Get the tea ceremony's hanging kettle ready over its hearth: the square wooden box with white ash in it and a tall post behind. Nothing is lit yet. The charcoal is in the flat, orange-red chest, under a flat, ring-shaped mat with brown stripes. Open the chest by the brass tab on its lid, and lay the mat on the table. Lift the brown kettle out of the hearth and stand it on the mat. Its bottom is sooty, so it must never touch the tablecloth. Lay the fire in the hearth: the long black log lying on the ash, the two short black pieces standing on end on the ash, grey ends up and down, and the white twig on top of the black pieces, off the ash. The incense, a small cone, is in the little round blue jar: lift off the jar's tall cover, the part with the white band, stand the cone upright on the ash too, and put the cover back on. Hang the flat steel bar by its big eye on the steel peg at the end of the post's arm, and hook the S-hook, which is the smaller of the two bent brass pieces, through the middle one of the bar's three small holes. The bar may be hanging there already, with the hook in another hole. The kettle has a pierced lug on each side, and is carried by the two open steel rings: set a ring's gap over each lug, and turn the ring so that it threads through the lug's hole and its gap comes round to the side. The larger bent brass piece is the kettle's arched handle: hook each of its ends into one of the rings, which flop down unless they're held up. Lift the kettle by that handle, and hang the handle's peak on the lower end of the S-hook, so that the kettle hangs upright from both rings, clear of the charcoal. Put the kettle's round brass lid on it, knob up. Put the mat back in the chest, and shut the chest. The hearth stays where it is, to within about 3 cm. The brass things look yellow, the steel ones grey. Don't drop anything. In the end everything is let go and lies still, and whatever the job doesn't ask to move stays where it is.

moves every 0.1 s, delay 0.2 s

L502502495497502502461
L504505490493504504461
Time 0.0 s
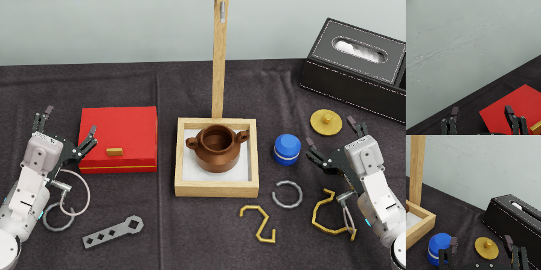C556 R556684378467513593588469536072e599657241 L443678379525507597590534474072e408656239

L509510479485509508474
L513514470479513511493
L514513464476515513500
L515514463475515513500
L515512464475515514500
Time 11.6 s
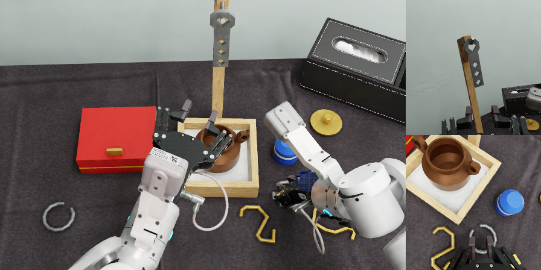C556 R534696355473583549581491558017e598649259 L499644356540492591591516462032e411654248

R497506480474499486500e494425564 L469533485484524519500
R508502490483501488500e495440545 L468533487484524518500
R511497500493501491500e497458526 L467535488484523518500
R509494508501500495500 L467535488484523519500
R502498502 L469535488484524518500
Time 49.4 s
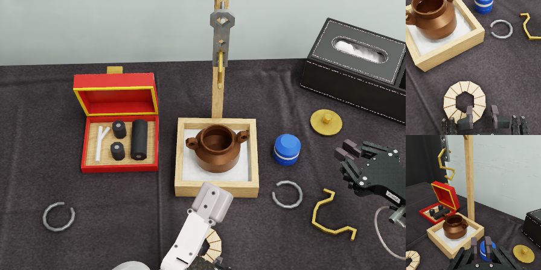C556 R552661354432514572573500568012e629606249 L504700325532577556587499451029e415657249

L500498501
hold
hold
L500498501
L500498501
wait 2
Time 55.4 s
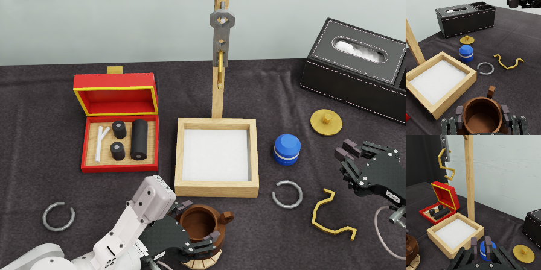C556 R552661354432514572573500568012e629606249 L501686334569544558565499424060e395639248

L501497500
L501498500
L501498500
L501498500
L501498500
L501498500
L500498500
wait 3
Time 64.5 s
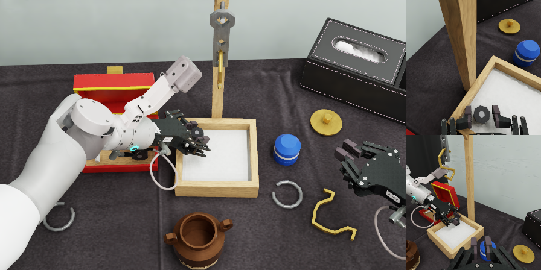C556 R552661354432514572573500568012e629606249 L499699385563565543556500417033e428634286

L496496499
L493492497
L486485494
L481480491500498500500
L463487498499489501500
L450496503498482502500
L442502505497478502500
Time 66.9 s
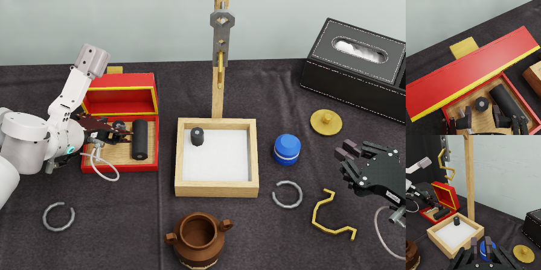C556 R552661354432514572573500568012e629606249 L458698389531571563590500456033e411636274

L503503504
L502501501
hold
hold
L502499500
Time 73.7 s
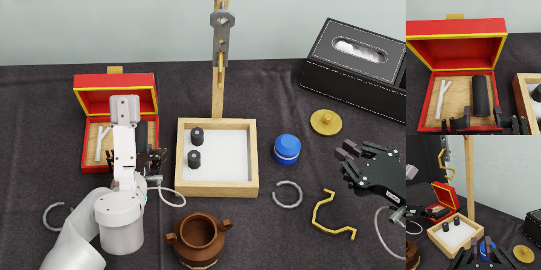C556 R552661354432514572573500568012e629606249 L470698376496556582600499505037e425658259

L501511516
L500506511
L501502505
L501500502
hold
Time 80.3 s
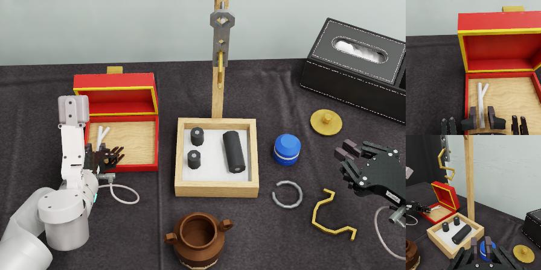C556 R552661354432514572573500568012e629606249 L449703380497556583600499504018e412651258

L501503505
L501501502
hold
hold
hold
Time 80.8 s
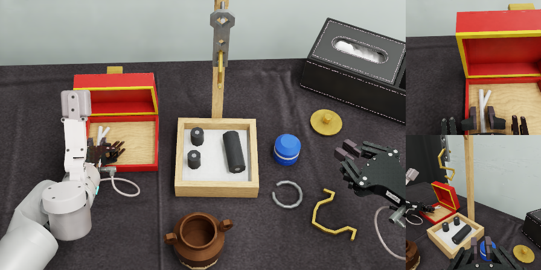C556 R552661354432514572573500568012e629606249 L449705384496556583600499505018e415651261

hold
R500500500500500500540 L501501500500500500481
R500500500500500500540 L501501499500500500481
R500500500500500500538 L500500499500500500491
R500500500500500500519 L500500500500500500494
R500500500500500500508 L499500500500500500494
L499500500500500500494
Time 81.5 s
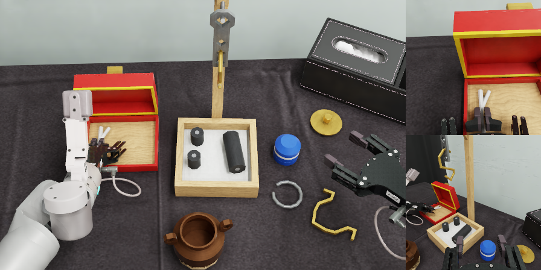C556 R552661354432514572573500568056e629606249 L449705384497556583600499505007e415651261

hold
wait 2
R499507504498500499500 L499493500
R497514508496500497500 L499486500
R493529518493499494500 L517477498
R491541525491498492500 L534472496500501500494
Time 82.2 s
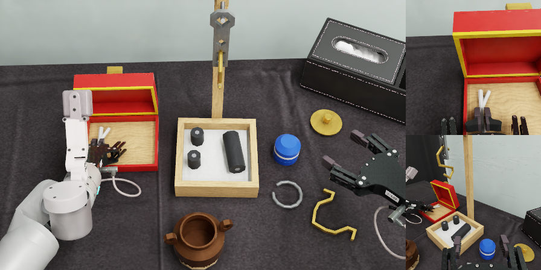C556 R552663355432516572573500568061e628606251 L450704384497556583600499504007e416651262

R489548529490497490500 L557474494501503499494
R488551530489497489500 L564477493501503499494
R488548528489498490500 L570480490500503499494
R489544526490498491500 L568479491501503499494
R492531518494498494500e480515521 L563482492501503499494
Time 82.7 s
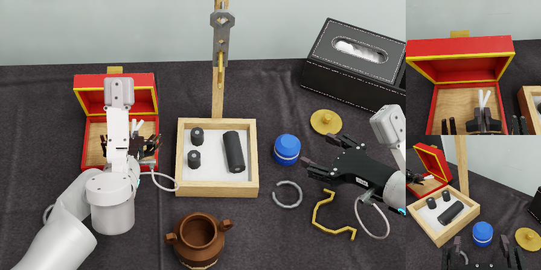C556 R548685368435539565571500571061e620611266 L470694381497556583600500503007e423653265

R494519511496499496500e487512512 L556485492
R498509505 L535502496
R498502502 L517517498
L502520499
L501514499
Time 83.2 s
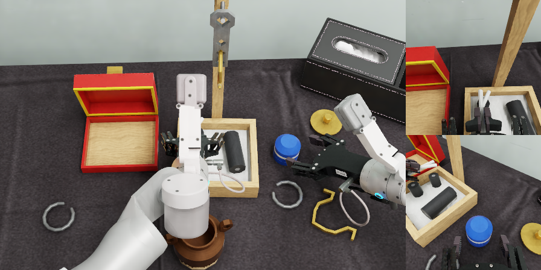C556 R545697375438550560570500572061e612616275 L496689379501555583600499500007e438655270

L501506500
L501502499
hold
hold
L501500499500501500514
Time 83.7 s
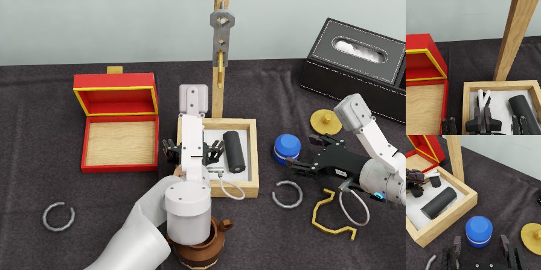C556 R545697375438550560570500572061e612616275 L496694379500556583600500500007e439656269

L501500499500501500511
L500500500500500500508
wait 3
R497503503 L499497497
R493506507 L499494494
R487510511 L499489488
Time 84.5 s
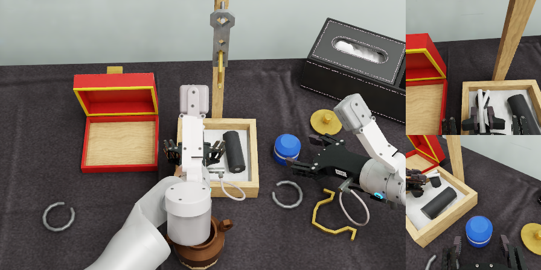C556 R544697375438550560570500572061e611616275 L496694378501556583600499500017e438656269

R484512515 L499485484
R487509511 L500487487
R492506507 L499491492
R498503504 L498496496
R499501501 L499499499
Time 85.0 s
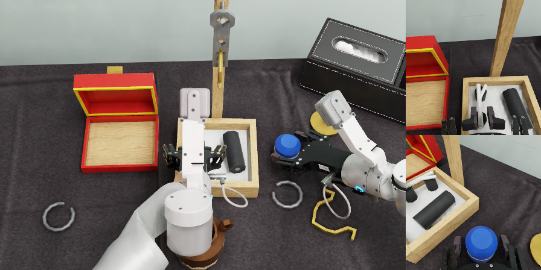C556 R539701380438550560569500572061e605620280 L496689373501556583600499500017e436657267

hold
hold
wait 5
R501500500501500500460
R501500500501500500460
R501501500500500500460
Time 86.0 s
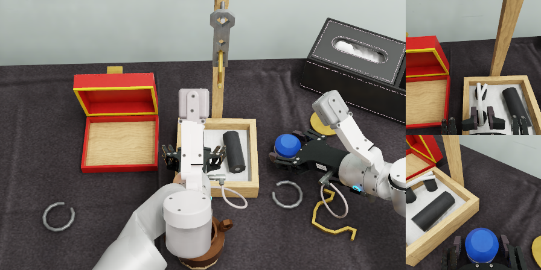C556 R538702380437550560569500572055e604620280 L496688372501556583600499500017e436657266

R501501500499500500460
R501501500500500500460
R500501499500500500460
R500494499 L496501498499504502500
R500487499 L492501497498509504500
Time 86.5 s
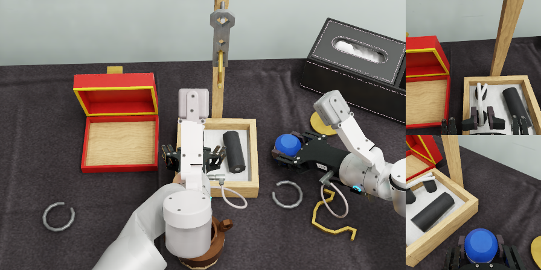C556 R538701381437549561570500572047e604620280 L496688372501556583600499500017e434657266

R505474500 L483501495497517509500
R510466500 L477501493496524513500
R534473497 L470502493495528516500
R554485493 L468501493495529516500
R560511491 L466501493495529516500
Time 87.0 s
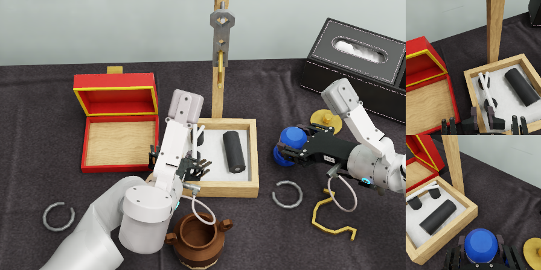C556 R541692379437549560569501572047e609616278 L490691368516563576595512470017e421650267

R553529492 L466502493495530517500
R533538492 L466502493495530517500
R518536495 L465502494495529517500
R502524497 L465503494495529517500
R500516498 L466503494495529517500
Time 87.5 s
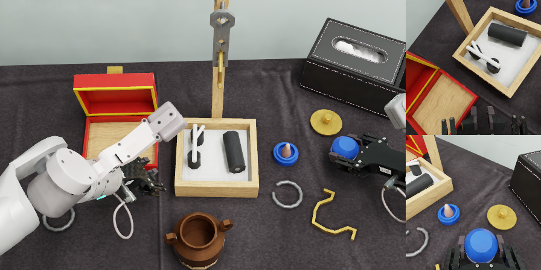C556 R564699377438549561570500571047e613617273 L476693362534578552557527423017e401627271

R498507499e498508499 L466503494495529517500
R498503500e500506498 L467503494495529516500
R499502499 L467503494494529516500
R501502499 L469503494494529516500
R500502499 L469503494494530516500
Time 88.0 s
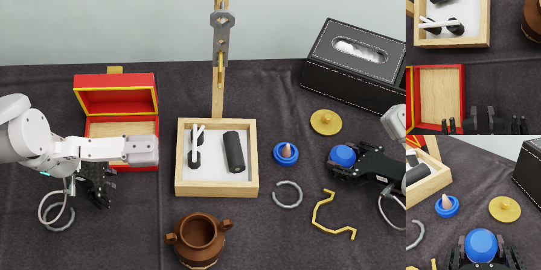C556 R564705377437549561570500572047e611622273 L459696356530592524499525403017e399611277

R500502499 L469504493494530516500
R500502498 L472504493495527515500
R500502498 L475503494495524513500
R500502499 L484502496497517509500
R500502499 L490501498498510506500
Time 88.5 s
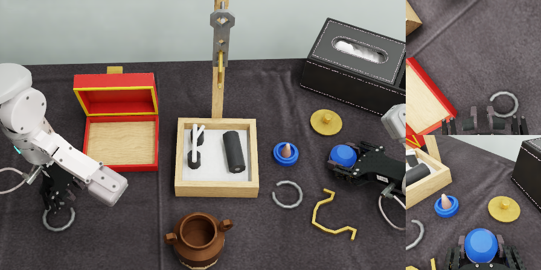C556 R564705377437549561570500572047e611622273 L444698351510600501446506416017e405605282

R500502499 L496501498499505503500
R499502498 Le503493503
R499502498 Le503493502
R500501499
R500501499
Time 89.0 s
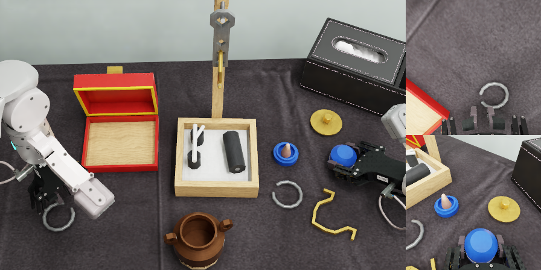C556 R564705377437549561570500572047e610622273 L440699350503600498436500424017e407604284

R500502498
R500502498 L502500500
hold
R500501499
hold
R500501499
R500501499
R500501499
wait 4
R500501499499500499514
R500501499499500499513
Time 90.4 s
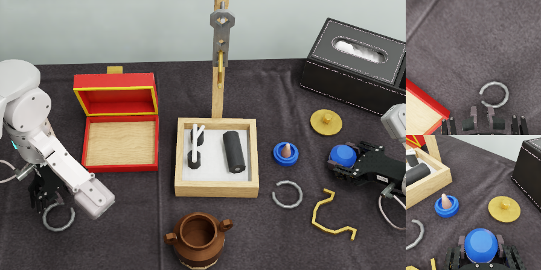C556 R564705377437549561570500572047e610622273 L440699350502600498435500424017e407603285

R500501500500500500512
R501497503
R500496503
R499496503
R499496503
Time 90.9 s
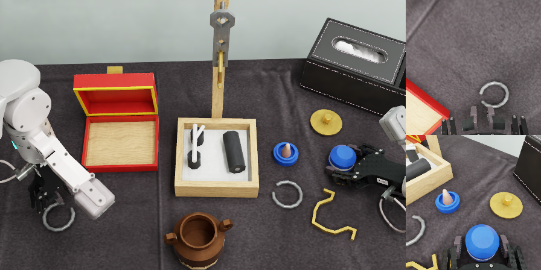C556 R565706376438551559569501572059e611622273 L440699350502600498435500424017e406603284

R503492500 L491500491500502500500
R507488496 L483500481500504500500
R507477494499501498500 L476500476499504500500
R504470493496501495500 L477500476500504500500
R478461503491500490500 L486500486e489488490
R456461513485500484500 L495500494e499489499
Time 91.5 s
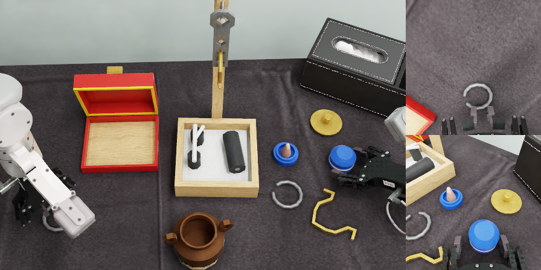C556 R566702372439555558569501572059e614617272 L434699343502600497431500428017e401601280

R440469518485498483500 L498498501
R440485519485498484500
R456497513490498489500
R471498511495498493500e472502522
R490499507498500496500e487504509
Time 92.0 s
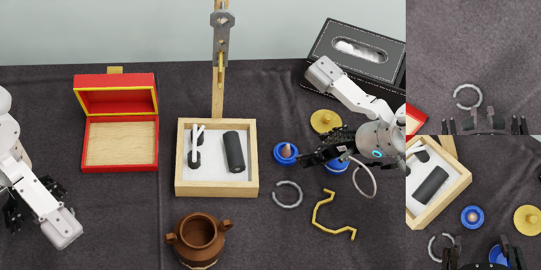C556 R547694374460583538570501572059e607606282 L432699340502600498430500429017e399598278

R492496505 Le502495502
R498497504 Le502495502
R498497503
R497497503
R497497503
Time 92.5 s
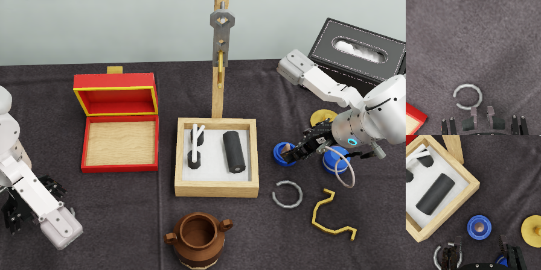C556 R543695376464587534569500572059e600607287 L432699340502600498430500429017e399597278

R498496503
R498496503
R498496504
R498496504
R498496504
R497496503
R497496503
R497496503
R497496503
R497496503
R498497503
R498497503
R498497503
R498497502
R498497502
R499498502
R499498502
R499498502
R499498502
R497503504500500501468
R495508505500500501468
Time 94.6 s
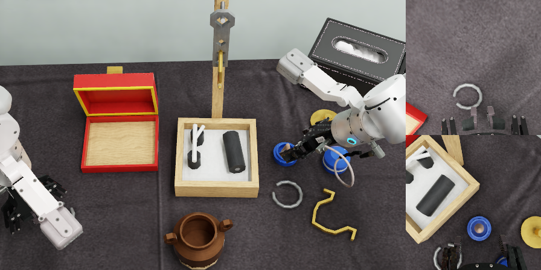C556 R542695376464587535569500572059e600607287 L432699340502600498430500429017e399597278

R492516507500500500478
R491521508500500500494
R492518506
R495512503
R498505502
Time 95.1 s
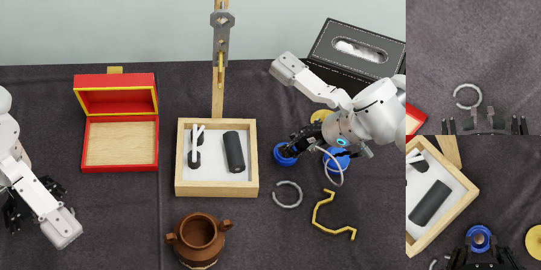C556 R539700379463586535569500572028e595610289 L432699340502600498430500429017e399597278

R499502500
hold
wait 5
R500500501500500500495
R500500501500500500495
R500500500500500500490
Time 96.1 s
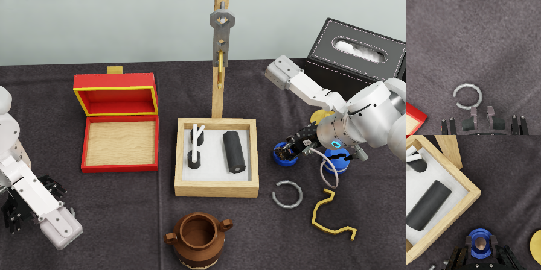C556 R538703380463586535569500572028e593611290 L432699340502600498430500429017e399597278

R499500499500500500490
R499500500500500500490
R500500500500500500491
R500500500500500500493
R500499500500500500493
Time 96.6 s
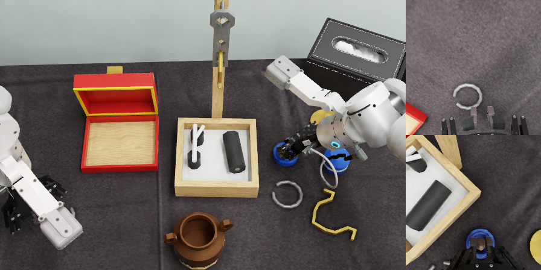C556 R538703380464586535569500572014e593611290 L432699340502600498430500429017e399597278

R500499500500500500495
R501500500500500500495
R501493501500500500505
R501486501
R494475493
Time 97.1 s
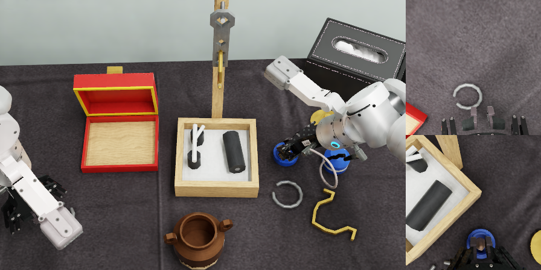C556 R538702380463586535569500572014e594611290 L432699340502600498430500429017e399597278

R488467484
R476464470
R469465460
R460469455
R458471457e510505491
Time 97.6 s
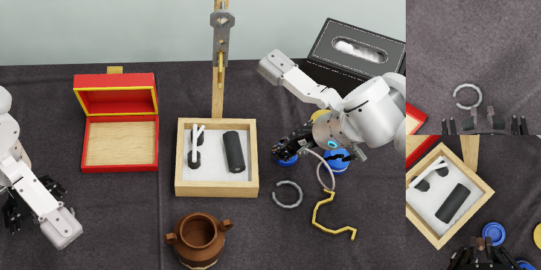C556 R533690370465587535570500571014e600606287 L432699340502600498430500429017e399597278

R451476461500500501500e499510500
R446481465
R439491476
R436498487
R460515515500500501500
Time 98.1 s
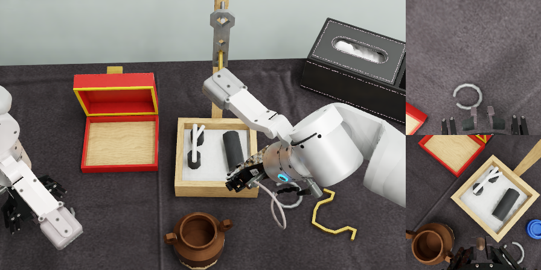C556 R511679351465587536571500570014e601608286 L432699340502600498430500429017e399597278

R485528539
R507535544
R510534536
R507531520
R503529507
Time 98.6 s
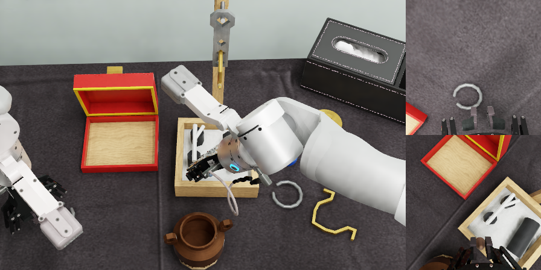C556 R498689362464586536571500571014e586613293 L432699340502600498430500429017e399597278

R498521499
R499513499
R499505500
R499502499
hold
